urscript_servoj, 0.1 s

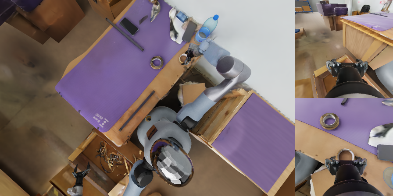R joints -67 -36 -26 87 85 1 -42, 274 -644 636, 26 12 -96, 43 -90 0, 102. L joints 115 -18 -72 -63 -47 -3 67, 339 643 587, 59 -41 -69, -57 -82 1, 103. Camera 229 -94 1739, 5 -6 -100, -75 -66 0
servoj([-1.1615, -0.6202, -0.4495, 1.5205, 1.4851, 0.0219, -0.7245]) # right
rq_move(3) # right
servoj([2.0016, -0.3156, -1.2492, -1.0963, -0.8117, -0.0598, 1.1639]) # left
rq_move(1) # left

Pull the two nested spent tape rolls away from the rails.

servoj([-1.1622, -0.6197, -0.4487, 1.5192, 1.4851, 0.0219, -0.7266]) # right
rq_move(19) # right
